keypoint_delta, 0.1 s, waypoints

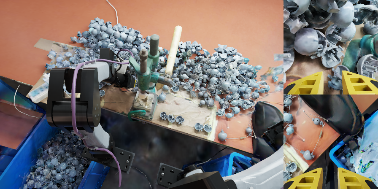R 408 494 94, 36 91 19, 45 0 -89, 13. L -53 651 404, 54 80 27, 83 -44 -35, 18. Camera 702, 0 88 47, 100 0 0

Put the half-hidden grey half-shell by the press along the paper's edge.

R500500500501500496497500504 L500500499507495500500500502
